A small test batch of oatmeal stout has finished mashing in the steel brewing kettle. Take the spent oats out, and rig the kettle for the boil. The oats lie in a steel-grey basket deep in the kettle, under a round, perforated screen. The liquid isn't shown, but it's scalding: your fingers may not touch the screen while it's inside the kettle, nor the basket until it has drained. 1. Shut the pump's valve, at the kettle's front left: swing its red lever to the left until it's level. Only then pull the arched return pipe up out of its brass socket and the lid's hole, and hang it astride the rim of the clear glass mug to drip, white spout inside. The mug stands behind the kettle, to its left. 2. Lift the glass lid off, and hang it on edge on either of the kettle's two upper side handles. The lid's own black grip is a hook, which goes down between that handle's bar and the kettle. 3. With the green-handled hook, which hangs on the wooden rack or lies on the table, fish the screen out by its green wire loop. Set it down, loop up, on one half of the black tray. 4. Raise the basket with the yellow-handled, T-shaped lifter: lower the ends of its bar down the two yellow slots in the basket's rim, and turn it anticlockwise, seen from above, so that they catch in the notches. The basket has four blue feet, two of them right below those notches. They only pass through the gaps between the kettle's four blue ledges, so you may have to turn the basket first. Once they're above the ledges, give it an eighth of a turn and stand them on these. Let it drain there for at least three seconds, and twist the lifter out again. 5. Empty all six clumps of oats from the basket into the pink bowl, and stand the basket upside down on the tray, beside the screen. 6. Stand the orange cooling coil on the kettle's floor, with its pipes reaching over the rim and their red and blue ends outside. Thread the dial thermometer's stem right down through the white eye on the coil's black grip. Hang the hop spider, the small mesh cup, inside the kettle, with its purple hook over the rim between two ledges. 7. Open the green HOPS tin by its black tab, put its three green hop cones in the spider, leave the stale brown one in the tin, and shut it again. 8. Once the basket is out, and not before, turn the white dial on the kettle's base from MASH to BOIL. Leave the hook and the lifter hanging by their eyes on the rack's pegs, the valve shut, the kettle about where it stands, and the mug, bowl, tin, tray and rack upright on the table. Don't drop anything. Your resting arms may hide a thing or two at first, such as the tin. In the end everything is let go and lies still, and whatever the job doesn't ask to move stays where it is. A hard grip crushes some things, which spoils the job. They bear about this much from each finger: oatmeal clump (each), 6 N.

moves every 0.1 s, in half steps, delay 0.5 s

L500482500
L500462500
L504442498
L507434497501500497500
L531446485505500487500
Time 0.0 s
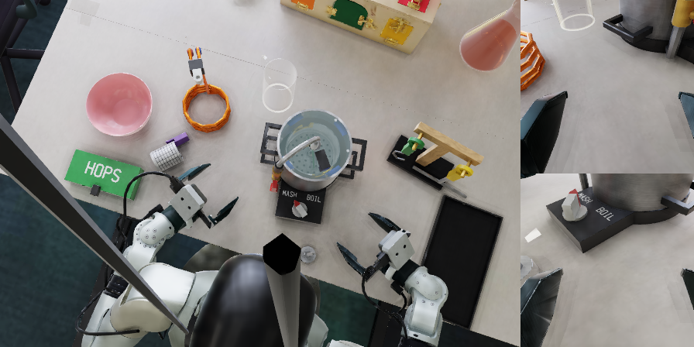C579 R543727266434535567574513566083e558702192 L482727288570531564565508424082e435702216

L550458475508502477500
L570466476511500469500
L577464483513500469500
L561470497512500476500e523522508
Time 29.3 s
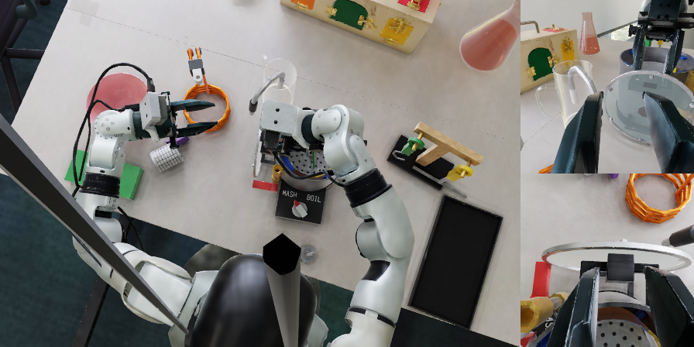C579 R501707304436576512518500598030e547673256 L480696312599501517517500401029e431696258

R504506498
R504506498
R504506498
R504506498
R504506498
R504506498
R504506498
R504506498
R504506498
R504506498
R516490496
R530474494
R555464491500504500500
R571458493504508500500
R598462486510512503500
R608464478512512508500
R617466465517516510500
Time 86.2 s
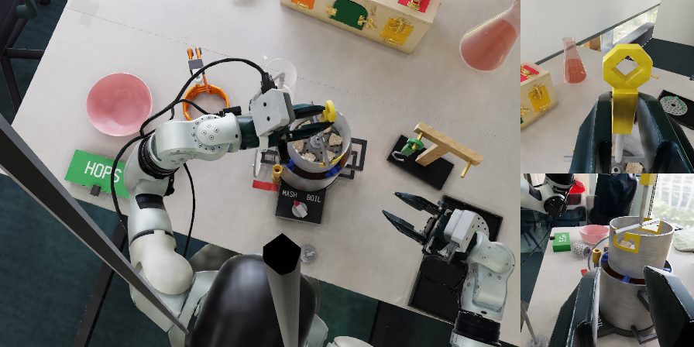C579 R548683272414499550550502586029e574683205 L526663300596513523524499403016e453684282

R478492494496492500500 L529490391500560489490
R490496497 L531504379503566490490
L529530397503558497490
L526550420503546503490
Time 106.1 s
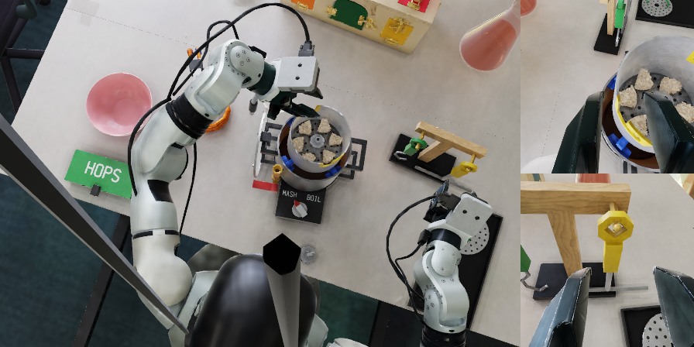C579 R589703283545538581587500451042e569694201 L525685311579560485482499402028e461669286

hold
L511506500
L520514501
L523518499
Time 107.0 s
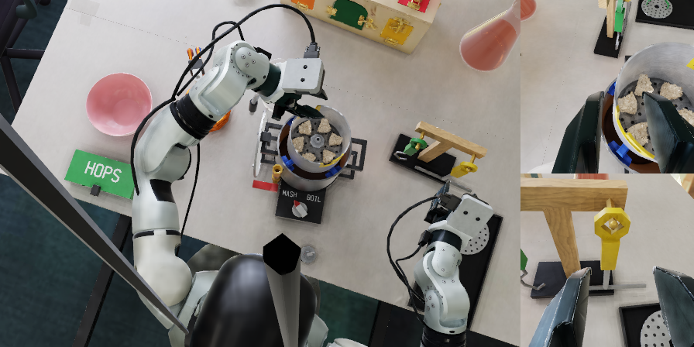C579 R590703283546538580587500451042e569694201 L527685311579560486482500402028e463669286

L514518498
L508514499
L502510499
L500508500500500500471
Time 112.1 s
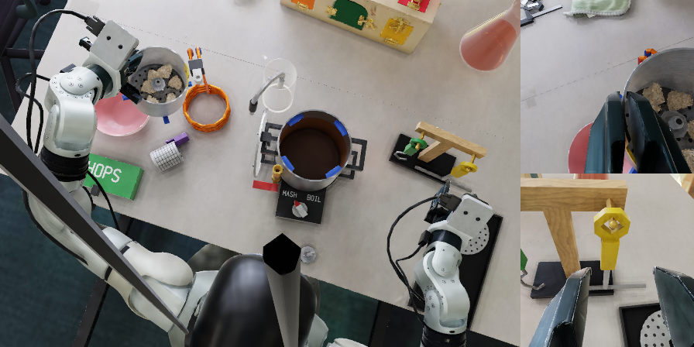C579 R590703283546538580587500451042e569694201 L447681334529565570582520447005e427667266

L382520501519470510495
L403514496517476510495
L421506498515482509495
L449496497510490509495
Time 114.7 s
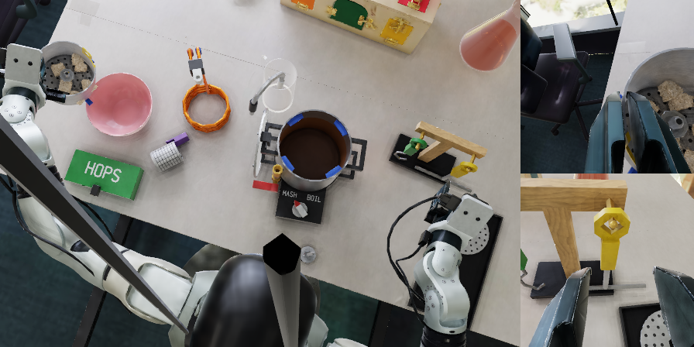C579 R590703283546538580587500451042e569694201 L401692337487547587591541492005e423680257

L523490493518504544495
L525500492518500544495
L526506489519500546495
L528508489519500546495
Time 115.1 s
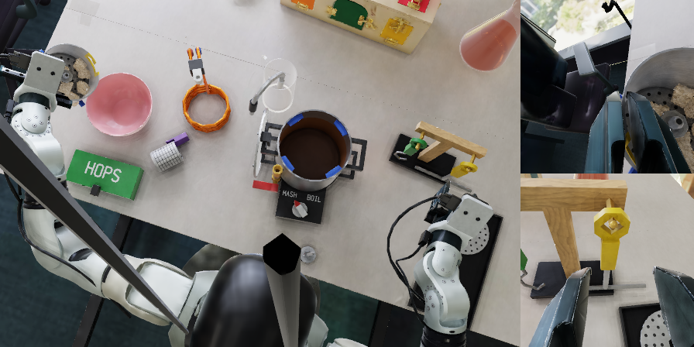C579 R590703283546538580587500451042e569694201 L404689336482539591579560490005e422682253

L530510488519500546495
L531510487519498546495
L533512485519498546495
L532512483519498546495
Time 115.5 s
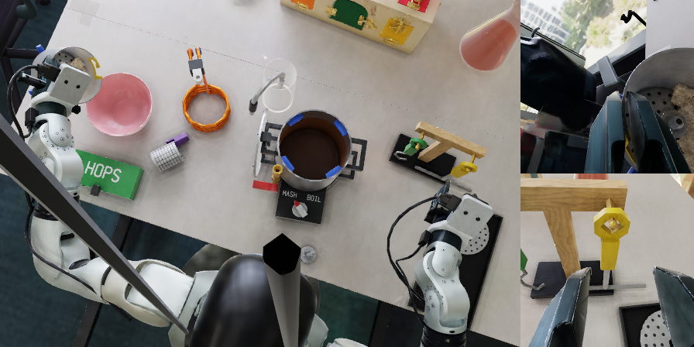C579 R590703283546538580587500451042e569694201 L409689335477525594560579494005e421686248

L532510483519498546495
L534508482519498546495
L534508482519496546495
L536506481519496546495
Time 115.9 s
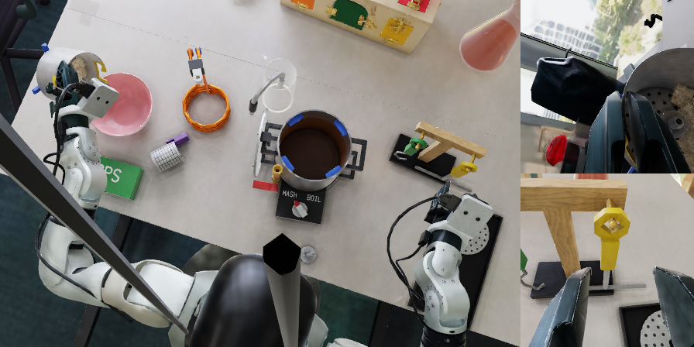C579 R590703283546538580587500451042e569694201 L415691333473506596534594504005e422690245

L536506481519498546495
L535508479519498546495
L533510480519496546495
L531510481520496548495
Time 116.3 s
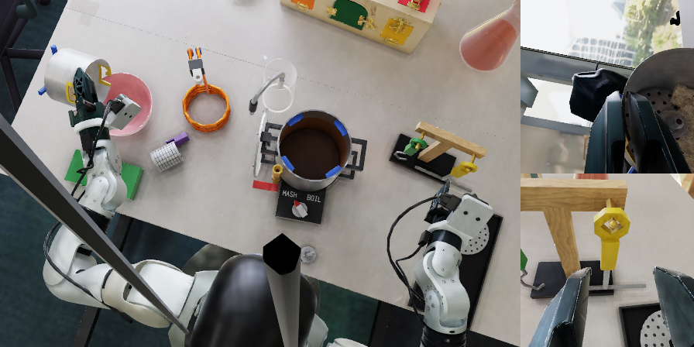C579 R590703283546538580587500451042e569694201 L422693331474489596508599513005e423692245

L530510483516496545495
L520508485512496534495
L518506486511496528495
L516504487511498526495
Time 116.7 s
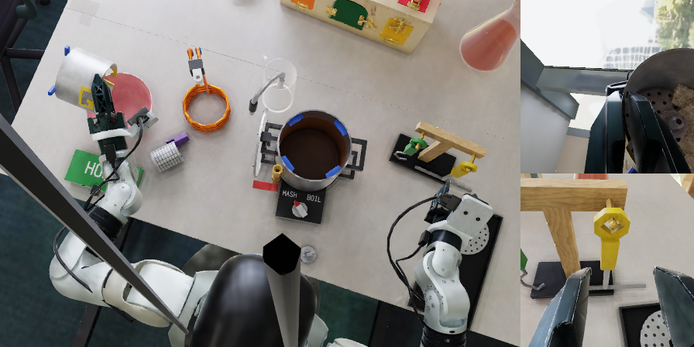C579 R590703283546538580587500451042e569694201 L428693329479475595486596523005e424694245

L517504489511498526495
L513504490509498522495
L513504490509498522495
L515504489509498522495
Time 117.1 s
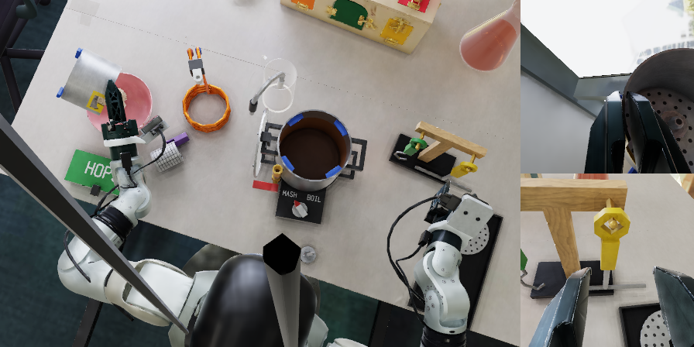C579 R590703283546538580587500451042e569694201 L433695327486463592465589530005e426697247

L513504490508498520495
L510504492507498512495
L504504494505498507495
L500502496
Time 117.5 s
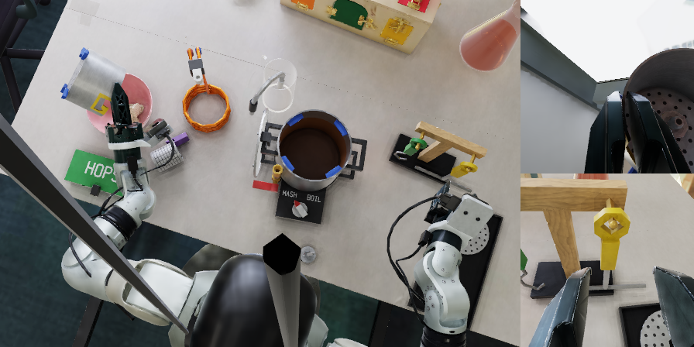C579 R590703283546538580587500451042e569694201 L436695326491457590454582534005e427698248

L500502496
L500502496
L500502496
hold
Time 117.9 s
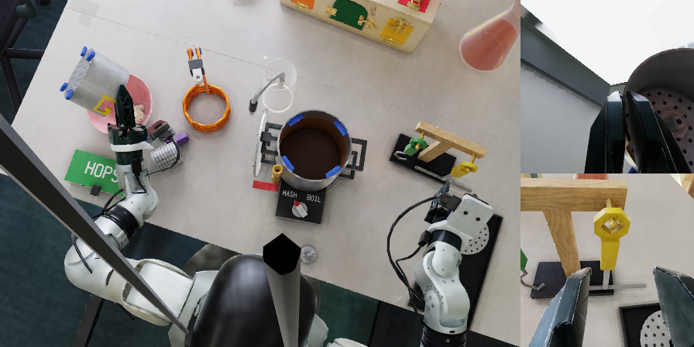C579 R590703283546538580587500451042e569694201 L438695325495453588447576537005e428698248

hold
hold
hold
R484494504503492503482 L514492498502506506495
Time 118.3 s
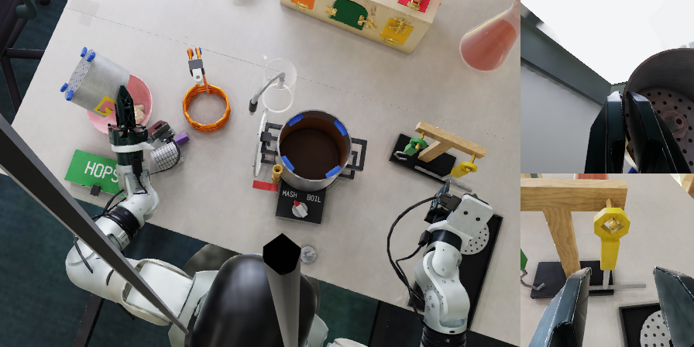C579 R590703283546538580587500451042e569694201 L438696325495453588446576537005e428699248

R470488506507484506482 L530486499503514514495
R440472512516468513489 L559472495509528527495
R416456517525458518500 L580464495513540536495
R398442520531448524500 L598460490514546544495
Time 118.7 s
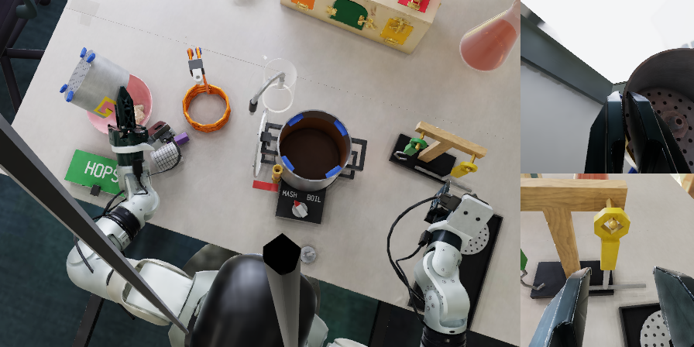C579 R590703283546538580587500451042e569694201 L438696325495452588446575538005e429699248

R389436519532444526500 L602462486514548546495
R387432514533442528500 L605462481514548546495
R385432510533442528500 L602466480514548546495
R389428502535442527500 L604466475515548548495
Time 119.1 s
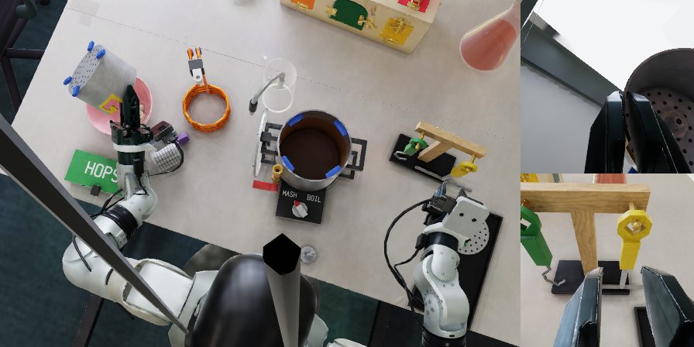C579 R583701284534536587592507461025e568694200 L444692324509449586442567546005e427697250

R391426497535442527500 L605468472517548547495
R396428489533442528500 L605470466517546547495
R398428483531440528500 L600474464518544549495
R406436476527444528500 L597478456518542549495
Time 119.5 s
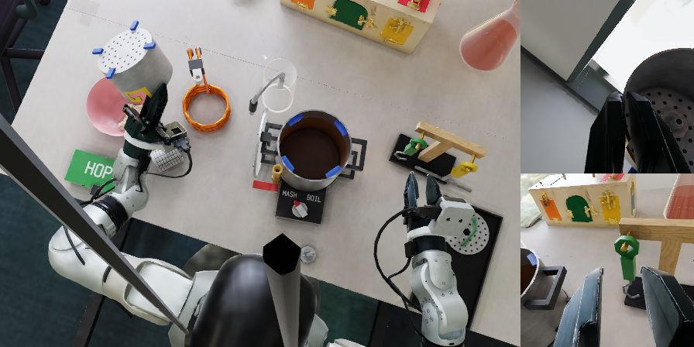C579 R562689287495519598596527499025e568695199 L463684321551450570443542571005e425688255

R416440474526448526500 L593480453520542548495
R439458477517460521500 L589484444520540548495
R456470481512470514500 L588486440522540549495
R477486490506484508500 L583492429523538551495
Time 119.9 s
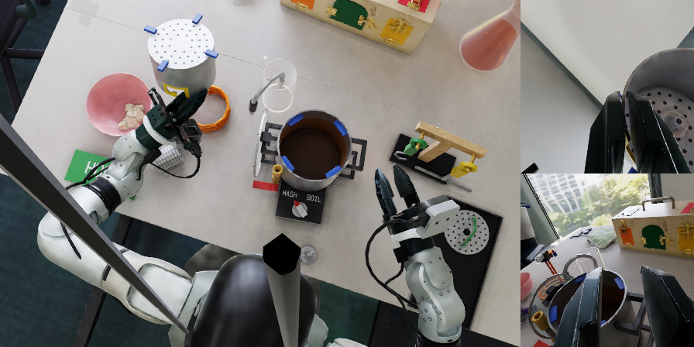C579 R546677287465499594587536533025e567696202 L480679316579461548456520588005e424680259

R488494496503492507500 L578496427525538550495
R494498500500496504500 L564504429523532547495
R496500500 L554506432521528541496
L533508454513518527495
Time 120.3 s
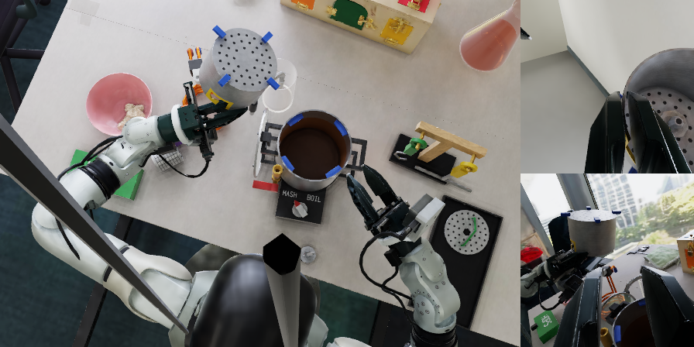C579 R533667283443481579570539560025e567698206 L496675306597483518481496598005e426672264

L522504474506510515495
L508500494
L505492502
L502490504
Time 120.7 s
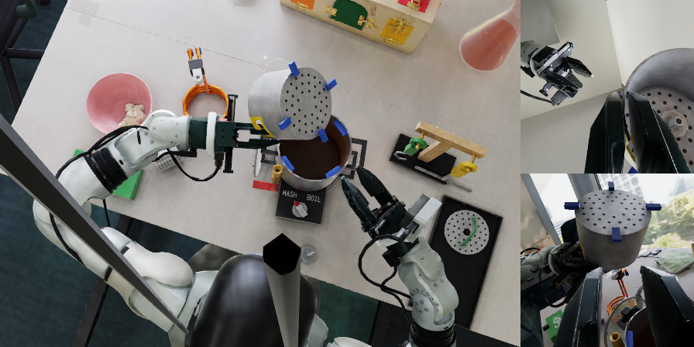C579 R531666282440477576566539564025e566699207 L510674293599512493509477597005e428668267

L502488506
L502488506
L502488506
L503490501
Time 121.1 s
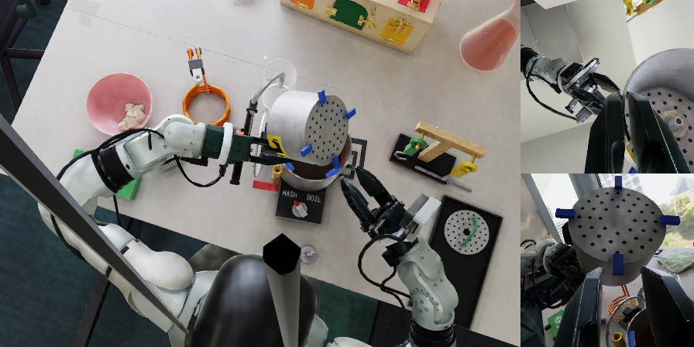C579 R530666282439477576565540564025e566699207 L513676288596524487520474594005e430667269

L503492501
L502494499
hold
hold
hold
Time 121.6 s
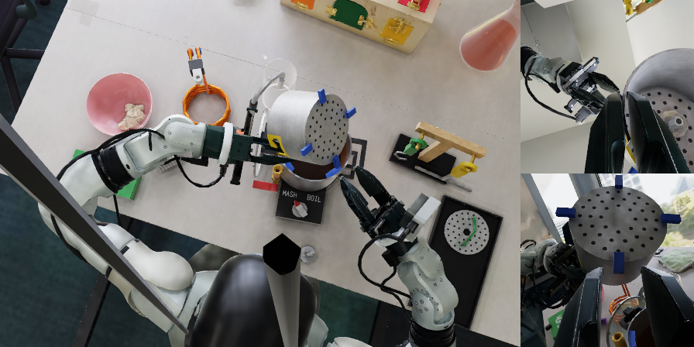C579 R530666282439477576565540564025e566699207 L513675288596523487519474595005e430667269

hold
R492494507
R486490514498502501500
R483490518
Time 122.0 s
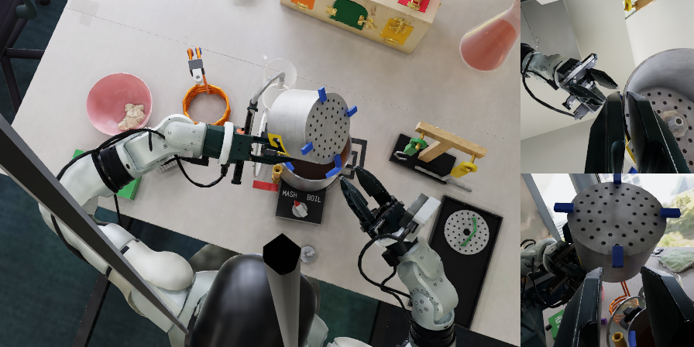C579 R530666282439477576565540564025e566699208 L513674288597522487519474595005e430667270

R489496511
R490498508
R491500510
R488498513
R491500515
R493500514
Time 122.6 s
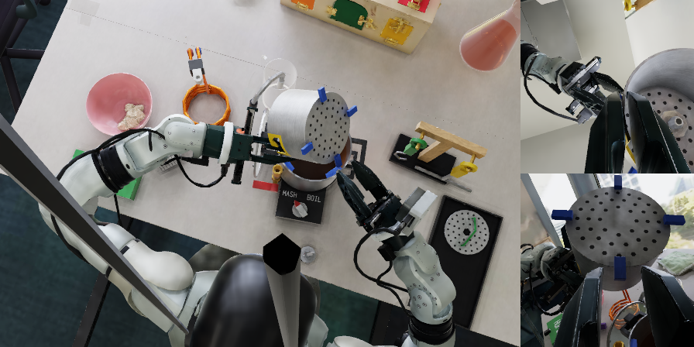C579 R528664284440477577566541564025e567698211 L513674288597522487519474595005e430667270

R497500508
R500500504
R501502502499502498475
R501502502499502498475
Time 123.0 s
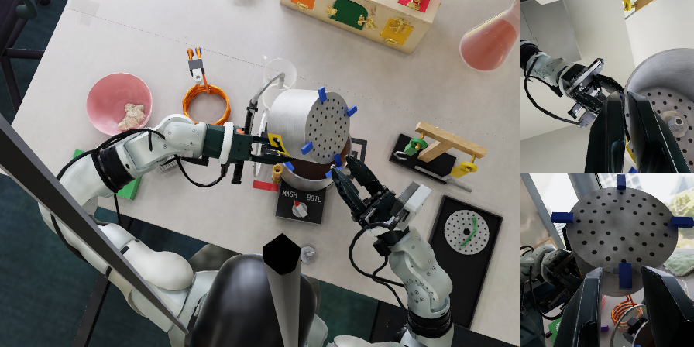C579 R526663285439477576565541564025e567698213 L513674288597522487518474595005e430667269

R500500500501500497488
R497500499501500497492
R497500499501500497492
R497500499502498499492
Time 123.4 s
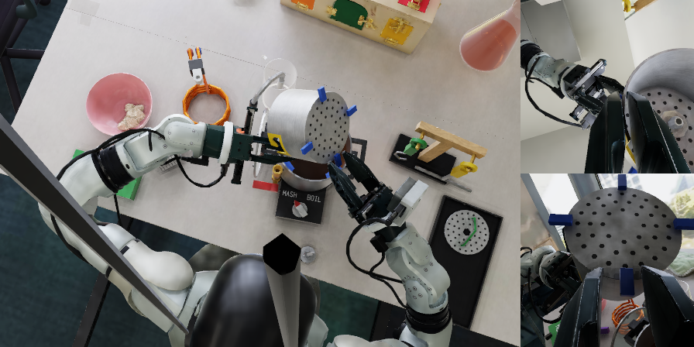C579 R526663287440478577565542563019e567698215 L513675288597522487518474595005e430667269

hold
hold
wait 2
L500502500500500500519
L500502500500500500519
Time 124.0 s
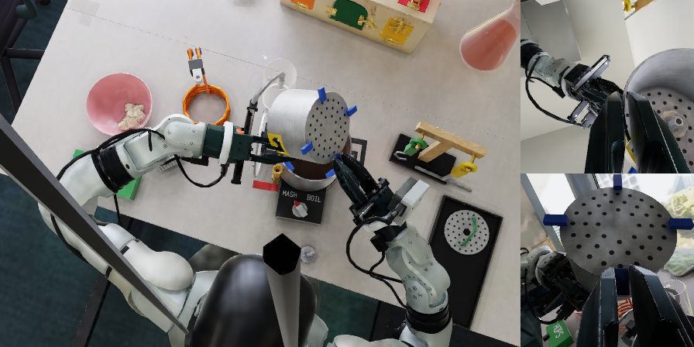C579 R526663287440478577566542563009e567698215 L513674288597522487518474595005e430667269

L498502501501500502515
R510490503503506503492 L498506501
R510490503503506503492 L498506501
R507492501 L498506501
R502494499 L500504500
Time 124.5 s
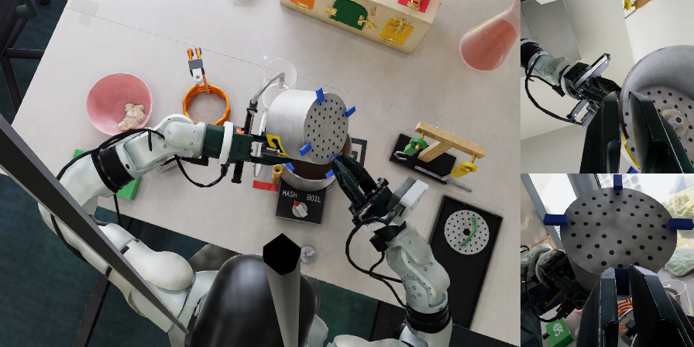C579 R525664287439479576565541564009e567698215 L513674288597521487518473595015e430667269

L488500503
L476498504
L457490507
L445480508
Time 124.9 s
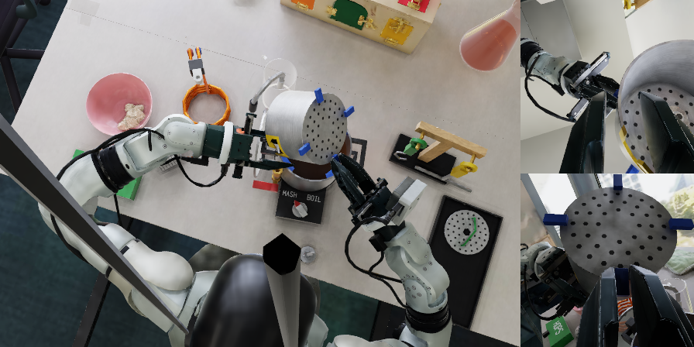C579 R526664287440479577566541563009e567698215 L513674288597522487519473594023e430667269

L449478508
L461478505
R516508498499504498492 L479484502500500494500
R530514494498508494492 L491490504
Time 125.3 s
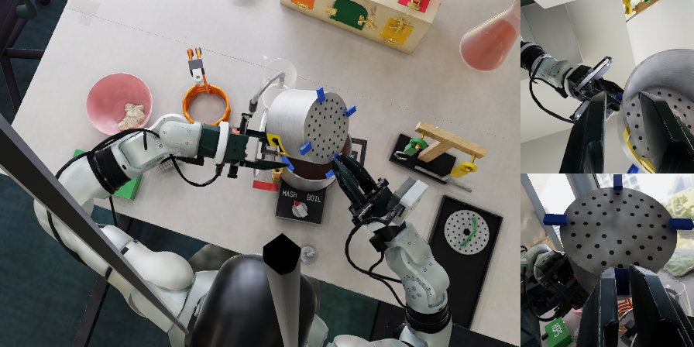C579 R526663287440478577566541563009e567698215 L510675288596524487519473594023e429665268

R562528488497516488492 L497494503
R588536481497522482492
R612542473496530476492
R625540466498532473492
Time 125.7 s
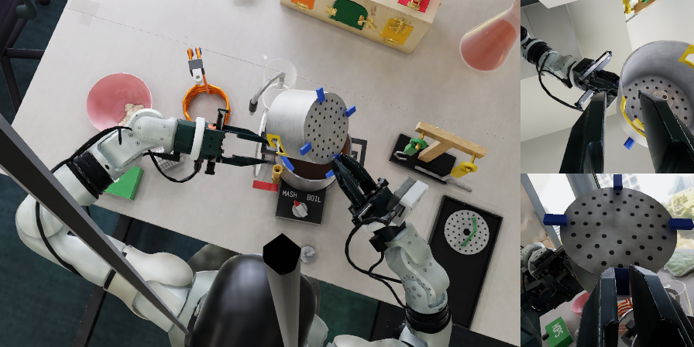C579 R526664287440478577566541563009e567698214 L502673289596524487519473594023e426659262

R628538454495532472492
R628538448492532471492
R621538437487532469492
R617540433485530467492
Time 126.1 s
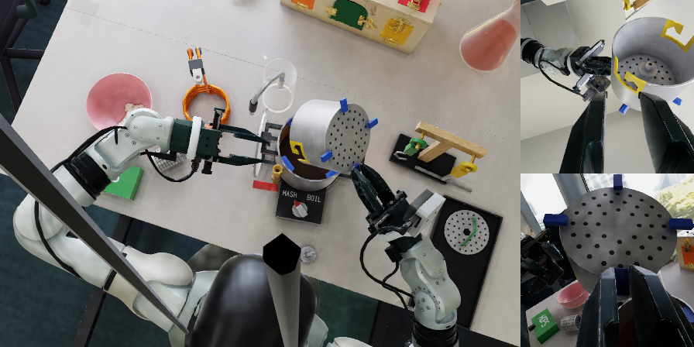C579 R537670284446485583574540555009e567697205 L502672289597522487519473594023e426658262

R608546421480528467492
R603550414476526469492
R590554403471524471492
R581556398470524474492
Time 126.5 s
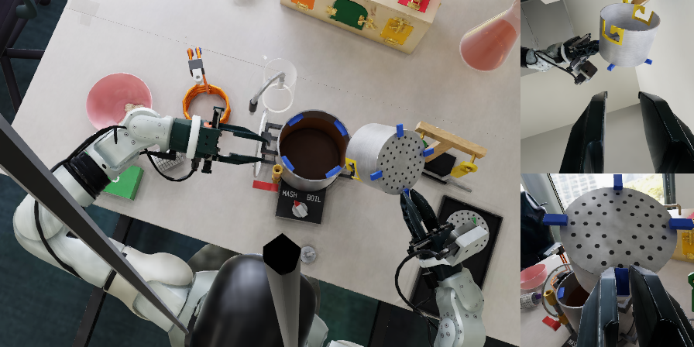C579 R558679276461497592587531538009e565693190 L502671289597522487518473595023e426658262

R569556388464522476492
R561554384462520477492
R551546386461516479492
R543540394465516482492
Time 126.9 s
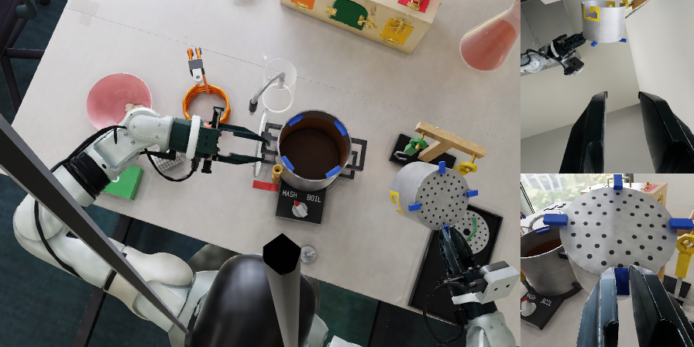C579 R576689262477515596596520520009e560688180 L502672289597522488518474595023e426658262

R532528415472512485492
R524520436478510489492
R515510463486506493492
R511506478492504497492
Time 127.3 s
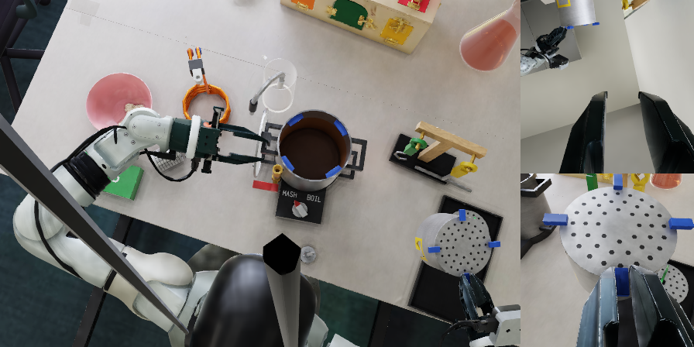C579 R586700243491536593599510506009e554684172 L502672289597522488518474595023e426658261

R508504488496504500492
R508504488496504500492
R507504491496504500492
R507504491496504500492
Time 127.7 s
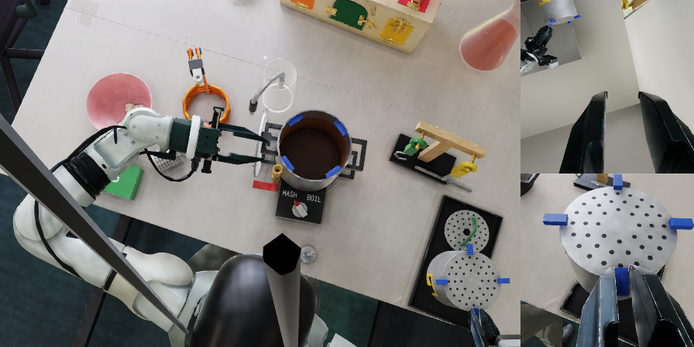C579 R591704230499549587600503500009e550681168 L502672289597522488518474595023e426658261

R505502491
R504502494
hold
hold
